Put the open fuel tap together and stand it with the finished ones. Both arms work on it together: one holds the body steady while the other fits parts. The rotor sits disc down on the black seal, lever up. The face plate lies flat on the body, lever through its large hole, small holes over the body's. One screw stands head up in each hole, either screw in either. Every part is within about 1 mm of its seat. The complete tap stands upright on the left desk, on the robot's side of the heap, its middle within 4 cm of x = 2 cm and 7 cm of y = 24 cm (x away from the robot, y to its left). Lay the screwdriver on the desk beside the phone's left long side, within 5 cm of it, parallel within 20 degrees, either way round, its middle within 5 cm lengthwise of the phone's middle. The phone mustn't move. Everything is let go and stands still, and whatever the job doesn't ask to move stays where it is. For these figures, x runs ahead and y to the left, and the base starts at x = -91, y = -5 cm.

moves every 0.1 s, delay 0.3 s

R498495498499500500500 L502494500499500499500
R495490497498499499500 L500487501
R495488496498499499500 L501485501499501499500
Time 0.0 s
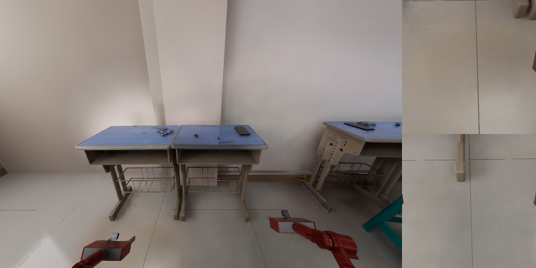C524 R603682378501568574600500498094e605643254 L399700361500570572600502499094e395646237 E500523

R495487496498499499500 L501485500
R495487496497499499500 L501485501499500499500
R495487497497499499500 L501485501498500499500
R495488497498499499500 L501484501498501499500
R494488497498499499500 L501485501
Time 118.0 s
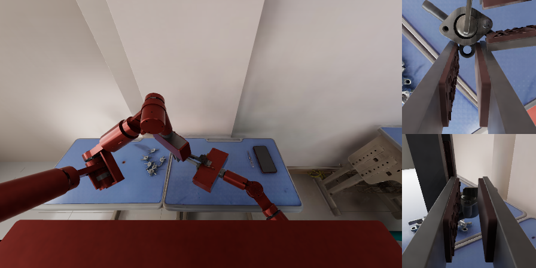C548 R480625334413507549549501587012e588637243 L474631331505600505575499434010e419593308 E500548

R504498498
R502499499
R503499499500500500505
R504499498500500500505
R504499498
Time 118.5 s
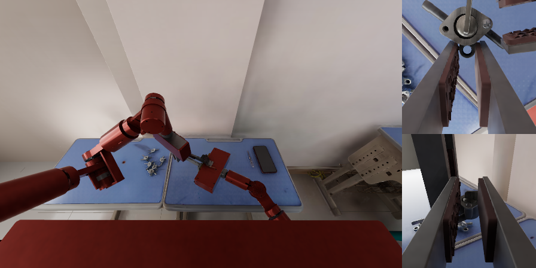C548 R482624333413507549549500587012e589637242 L474631331505600505575499434010e419593308 E500548

R504499498
R504499498
R503499498500500500510
R503499498500500500510
R504499498
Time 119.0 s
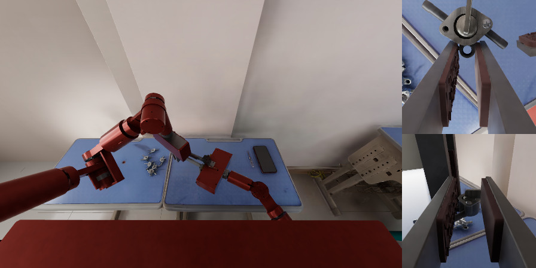C548 R484623331413506549549500587016e590637241 L474631331505600505575499434010e419593308 E500548

R504499498
R504499498
R502500499
hold
hold
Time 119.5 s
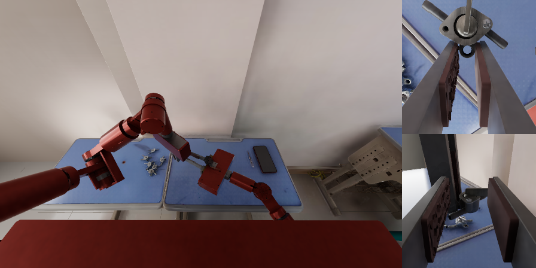C548 R486623330413506549549500587026e591637241 L474631331505600505575499434010e419593308 E500548

hold
Re500500501
R500500499501497497500e501499506
R500501497502493494500e503499514
R502502497502491492500e506498521
R506505497502489489500e508497526
R511507498503488486500e509495530
R516509499503488485500e510493532
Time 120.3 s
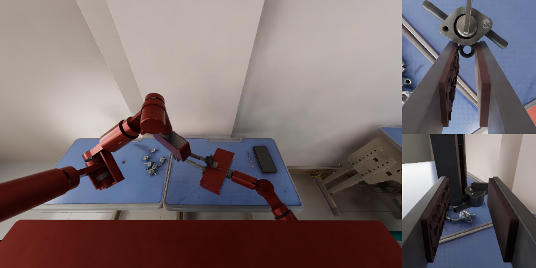C548 R486624329410511543543497590026e593637244 L474631331505600505575499434010e419593308 E500548

R522510500502489483500e511491533
R528510501501490482500e511490533
R532509503501491483500e510489532
R533508504500493484500e510488529
R533506504500495485500e509488525
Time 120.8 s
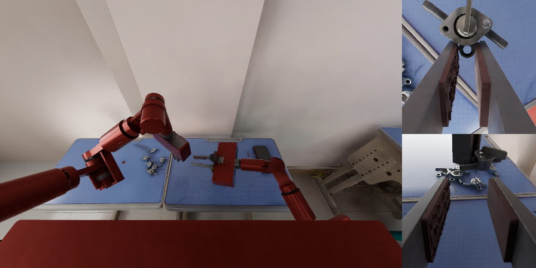C548 R495629327410538522517484597026e598633261 L474631331505600505575499434010e419593308 E500548

R530504504500497487500e507489521
R523503504500498490500e505492515
R514501503500499494500e503495509
R505500501e501498504
hold
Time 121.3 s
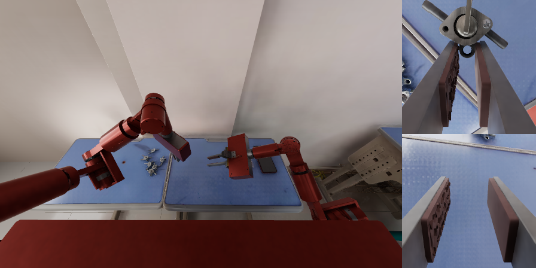C548 R511633329421559514504482598026e602628272 L474631331505600505575499434010e419593308 E500548

hold
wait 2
R503505500499499498500e499499502
R509517501498498490500e495496508
R518531502496498481500e491491516
R528537502495498475500e488488521
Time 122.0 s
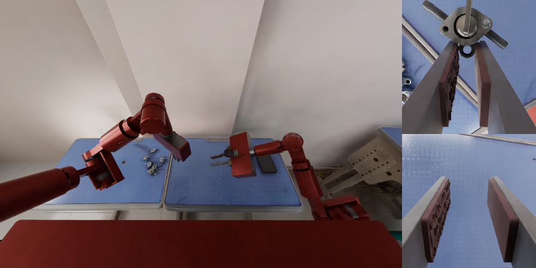C548 R512633329422561514503482598026e602627275 L474631331505600505575499434010e419593308 E500548

R538537501493499471500e486486522
R544529501493500470500e484484523
R544519499493500473500e486484521
R537510498494501478500e489486517
R523503499496502486500e492491510
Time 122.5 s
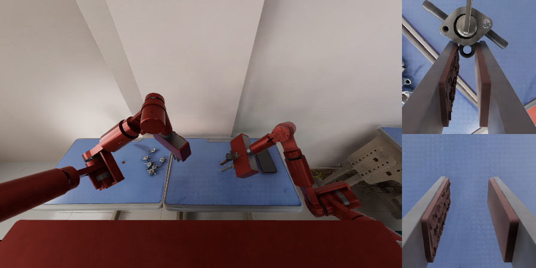C548 R530652330459591504495493600026e597622284 L474631331505600505575499434010e419593308 E500548

R509500500499501495500e496496504
hold
hold
hold
hold
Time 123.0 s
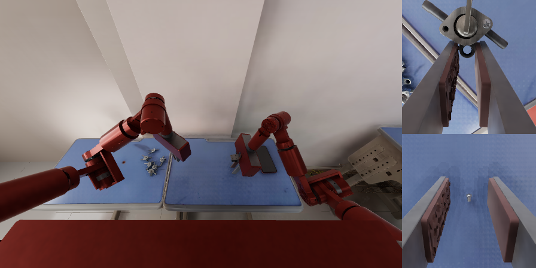C548 R540654330479598499496500600026e593617289 L474631331505600505575499434010e419593308 E500548

R499501500500499500490
R498503500500499500490
R498504500500499500495
R498504499
R499504499
R499504500500499500500
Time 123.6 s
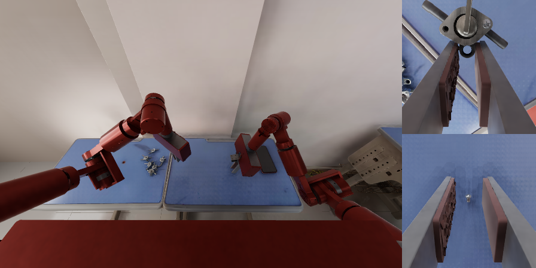C548 R540655330479598499495500600018e593618289 L474631331505600505575499434010e419593308 E500548

R500504500
R501504500
R501504500
R501504500
R501503500
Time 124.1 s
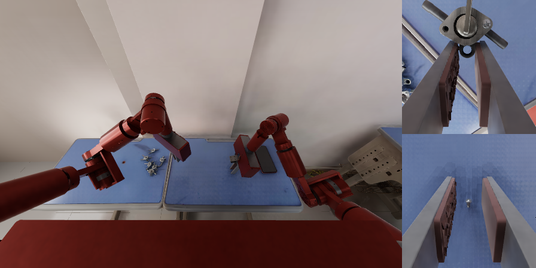C548 R539657330479598499494500600018e593618289 L474631331505600505575499434010e419593308 E500548

hold
hold
hold
hold
R500501500500500500495
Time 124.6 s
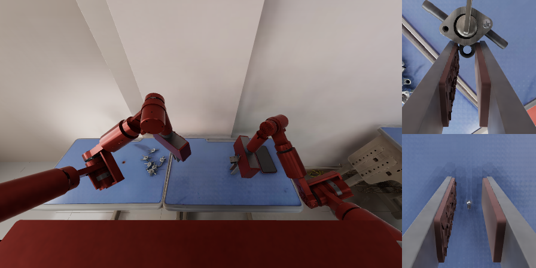C548 R539658330479598499494500600018e593619288 L474631331505600505575499434010e419593308 E500548

R500501500500500500495
R501502500
R501503500
hold
hold
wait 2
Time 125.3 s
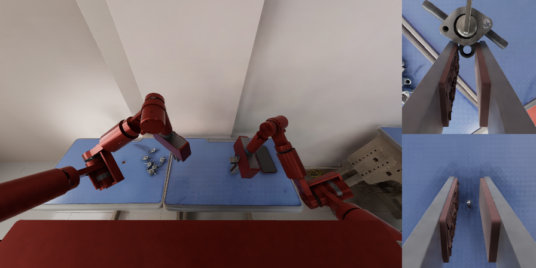C548 R540659330479598499494500600014e593619288 L474631331505600505575499434010e419593308 E500548

R500500500500500500487
R500500500500500500487
hold
hold
hold
R499495500
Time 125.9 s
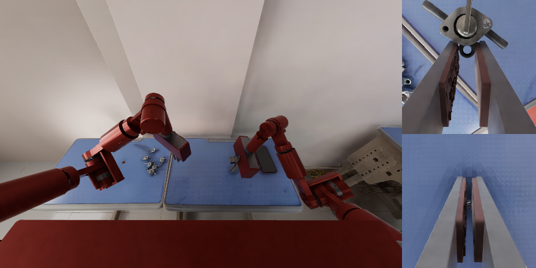C548 R540659330479598500494499600003e593619288 L474631331505600505575499434010e419593308 E500548

R498489500
R498489500
R498491500
R499491501
R500491501
R500495500
hold
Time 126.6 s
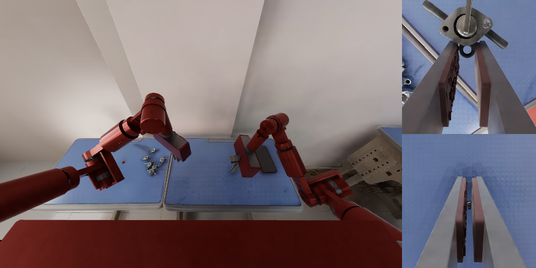C548 R540655329480598498494501600003e593618289 L474631331505600505575499434010e419593308 E500548

hold
hold
R500494501501492500498 L500500502500505500490
R501490501503484500498 L499500503500511501490
R500487501504482500498 L499500503500512501490
R499487501504482500498 L500500502500512501490
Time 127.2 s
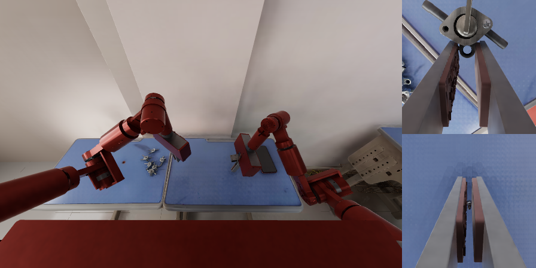C548 R539653329479598498489500599003e593616291 L474631331506600505573499432010e419592308 E500548

R497486501504482501498 L501500502499512501490
R496487501504482501498 L500500502499513501490
R495488501504482500498 L500499502500512501490
R493488500504483500498 L500500502500511501490
R495492500503490500498e492497502 L501500501500507500490
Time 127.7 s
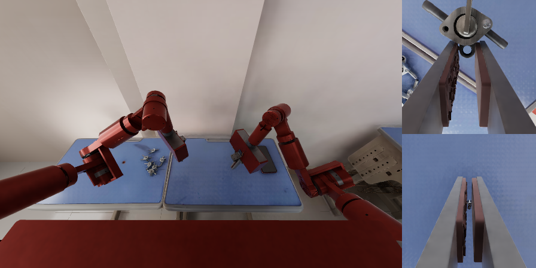C548 R538646330478598498456492589003e593612295 L474631332505600503555500417010e418590310 E500548

R495492501503489500498e490497502 L500500501500508500490
R492490501503484500498 L500500501500511501490e503500499
R490489501504482500498 L500500502499512501490e504500499
R490490502504482500498 L501500502499512500490
R494494501502490500498 L500499501500507500490
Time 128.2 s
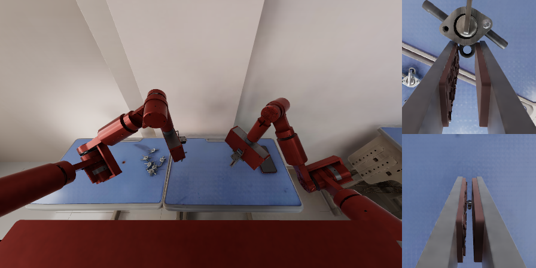C548 R535641330479598499434487574003e591609298 L474631334504600503539501408010e417588311 E500548

R494494501502490501498e491498500 L500499501500507500490
R491493501504484501498e489497501 L501500501499511500490
R488492501504482502498 L501500502499512501490
R488493501504482502498 L500500502500512501490
R489493502506484505498 L500500502500512500490
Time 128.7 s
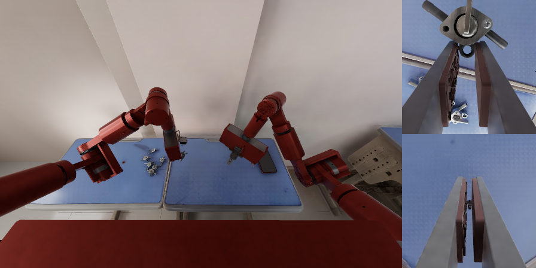C548 R531638330479598499418483555003e589606301 L475631334504600501523500403010e418587311 E500548

R489493502507485508498 L501499502500513500490e504501499
R490495501507487511498e504514489 L500499502500513500490e505501499
R490496501507490514498e506519484 L501500501499512500490
R491497501506494516498 L500500502499512500490
R491496501506496517498 L500500502500512500490
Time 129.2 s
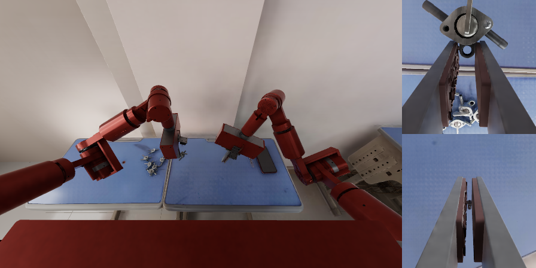C548 R524633331468595502408468521003e589607299 L475631336503600500497500400010e418585312 E500548

R491497501506499517498 L502499501500512500490
R491497501505500518498 L503499501499512500490
R491497500504501519498 L502499501499512500490e506500499
R491497501504502518498 L501500502500513500490e506501498
R491498501504501518498 L501500502500513500490
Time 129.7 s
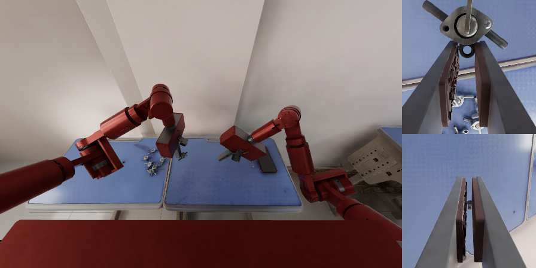C548 R519631331440579509421439510003e595618288 L475631336503600497475498403010e418583312 E500548

R491498501504501519498 L500500502499512500490
R490498501503502519498 L500500501499512500490
R489497500503502518498 L501500501499512500490
R490497500502502518498 L501499502500512499490
R490497500501502519498 L500499502500512499490e504501499
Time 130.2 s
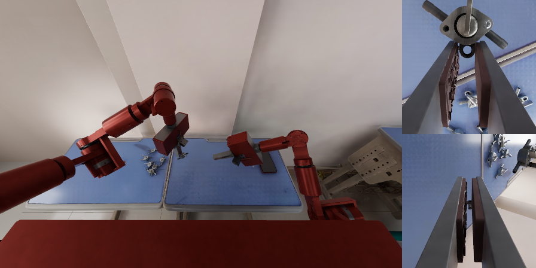C548 R514629332418556515445417506003e599628273 L476631337502600496454497411010e420582312 E500548

R490497500498503519498 L500500502499512500490e505501498
R491497501495504518498e496506478 L501500502499512500490
R491498501492504516498e498504484 L501500501499513499490
R490498500489503515498 L500500502499513499490
R490498501486502512498 L500500502499512500490
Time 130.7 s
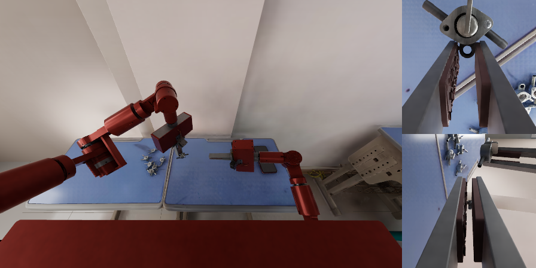C548 R509627333405525520476403507003e595634257 L476631338502600494435497424010e421581312 E500548

R490498501484502510498 L500499502500512500490
R491498502483502507498 L501499502500512499490e504501499
R491498502482502506498 L501500502499512499490e505502498
R491498502483502505498 L501500501499512499490
R491498501482501504498e497499503 L500500502499512499490
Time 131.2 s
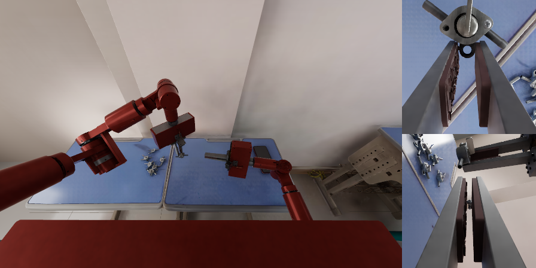C548 R505626333403508521499405531003e591635252 L476631339501600493419497442010e421579313 E500548

R491498501482501504498e498499503 L500500502499512499490
R491498502483501504498 L500500502500512499490
R491499502482501504498 L501499502500513499490
R490499501482502504498 L500500502499513499490
R491499501482502504498 L500500502499512499490
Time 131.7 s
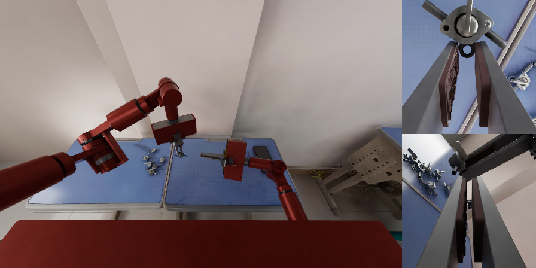C548 R500626334403507522508421561003e588635252 L477631340501600491408498462010e423578313 E500548

R491499501483501504498 L501499501499511499490e505500498
R494498501490500502498 L501499500499507499490e506503498
R495499501491501502498
R494499501488501503498
R494499501489501502498
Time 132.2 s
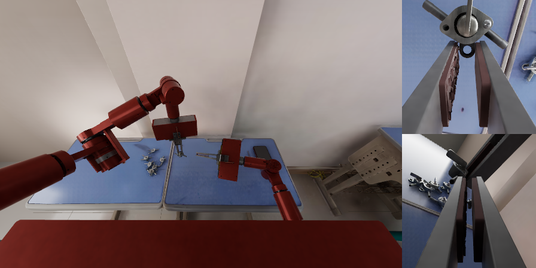C548 R496625334403507521514446583003e584634253 L477631341501599489401499483010e424576313 E500548

R495499501490501502498
R495499501490501502498
R495499501491501502498e502500503
R496499501493500502498e504500503
R496499501493500502498
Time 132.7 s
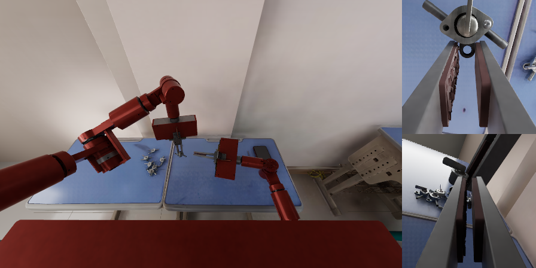C548 R492625335403507521518466592003e581634253 L477631341501599489401500484010e424577313 E500548

R496499501492501502498
R496499500493501502498
R497499501493500501498
R497499501493500501498
R496499501493501502498
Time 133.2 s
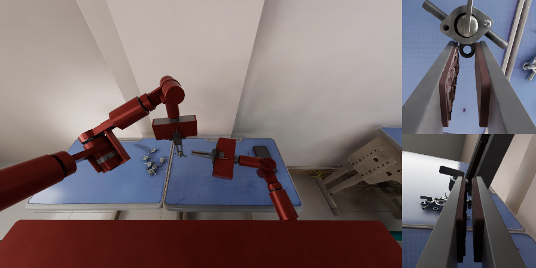C548 R491624335403507521519478596003e581634254 L477631341501599489401500484010e424577313 E500548

R496499501493501502498e504500502
R496499501493500501498e506500504
R497499501493500501498
R497498501493501502498
R498499501496501501498
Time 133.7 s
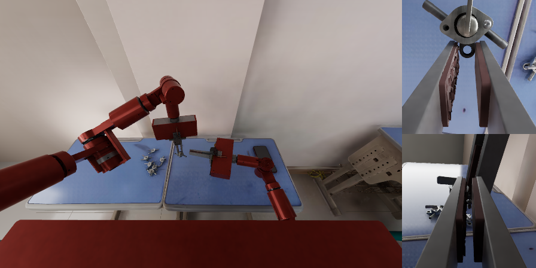C548 R488624336403506521521492598003e580633255 L477631341501599489401500484010e424577313 E500548

hold
hold
hold
hold
R498498500e503500503
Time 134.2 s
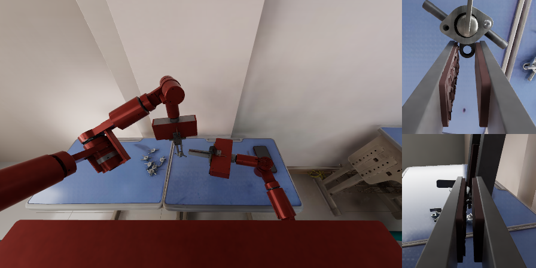C548 R488624336403507521521500598003e582633257 L477631341501599489401500484010e424577313 E500548

R494495501501499500498e512500509
R490493502e520499516
R489495503e525498519
R492500502499500500498e525498517
R496503502e517498511
R499502501e507499505
hold
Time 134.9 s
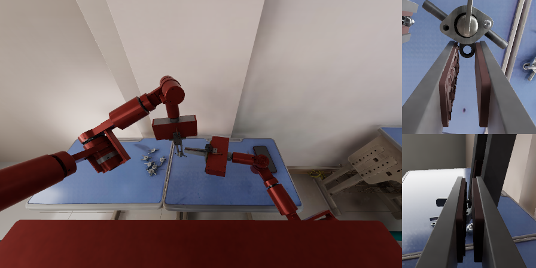C548 R483621336402506521521500598003e588633261 L477631341501599489401500484010e424577313 E500548

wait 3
R499500501
R497501501
R497500500
R497500500
R496500500
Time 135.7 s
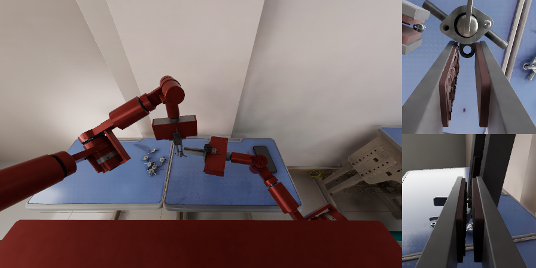C548 R482622337402507521521501598003e591632264 L477631341501599489401500484010e424577313 E500548

R497500500
R497500500
R496501500
R497501500
R499501499
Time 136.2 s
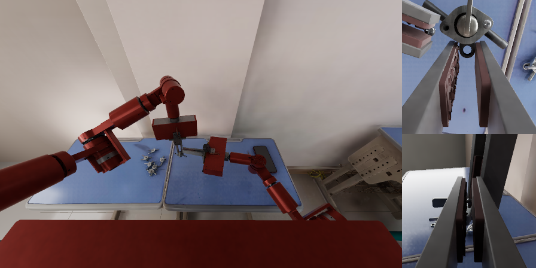C548 R481622337402506521521501598003e590632264 L477631341501599489401500484010e424577313 E500548

R499503498
R499502499
hold
hold
hold
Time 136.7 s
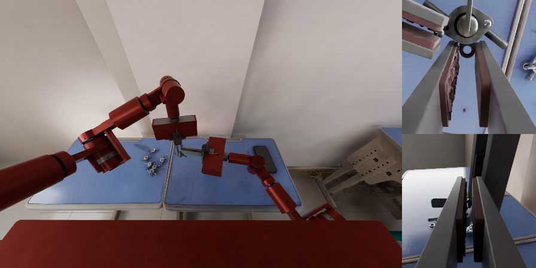C548 R480623337402507521521500598003e590632264 L477631341501599489401500484010e424577313 E500548

R499500499
R498500498
R499501499
R500502500
hold
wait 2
